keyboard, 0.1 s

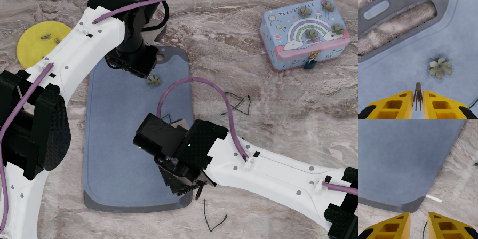R 0 794 188, -7 99 9, 91 3 40, 17. L -106 804 431, 4 100 7, 90 0 -44, 9. Camera 871, -2 93 36, 100 2 0

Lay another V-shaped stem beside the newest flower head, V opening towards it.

R> d2 f1 s7 k1 x1 L> d3 f1 s1 x4
